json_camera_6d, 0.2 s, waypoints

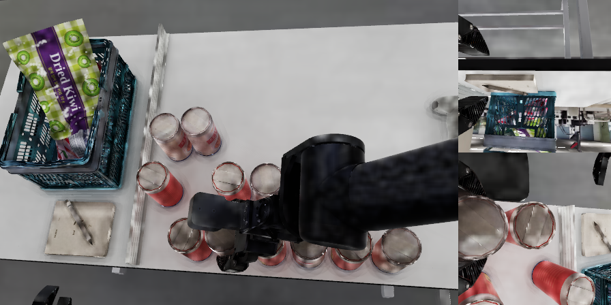R -6 162 787, -38 30 87, 9 -93 36, 64. L -350 295 855, 12 -77 63, -13 -64 -76, 54. Camera 866, -16 -38 -91
{"right": {"position": [-0.006, 0.162, 0.787], "rotation": [-0.919, -0.219, -0.328, 0.092, -0.927, 0.363], "gripper": 0.064}, "left": {"position": [-0.350, 0.295, 0.855], "rotation": [-0.985, -0.007, 0.175, -0.129, -0.641, -0.757], "gripper": 0.054}}

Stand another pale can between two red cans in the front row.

{"right": {"position": [-0.004, 0.168, 0.795], "rotation": [-0.920, -0.215, -0.326, 0.087, -0.926, 0.367], "gripper": 0.048}, "left": {"position": [-0.350, 0.295, 0.856], "rotation": [-0.985, -0.008, 0.174, -0.129, -0.640, -0.758], "gripper": 0.055}}
